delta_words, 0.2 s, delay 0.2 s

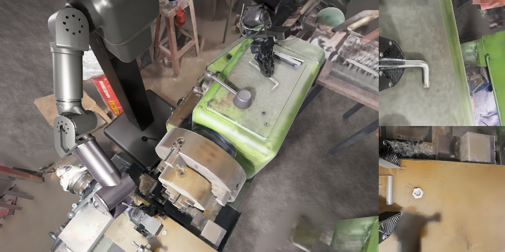R -137 1096 44, 34 91 -22, -55 0 -83, 70. L 347 806 644, 39 82 -42, -74 0 -67, 12. Camera 833, 0 90 44, 100 0 0

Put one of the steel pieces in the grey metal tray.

R down 3 tipaway 0 close 68 L left 2 down 3 near 2 tipaway 0 open 21
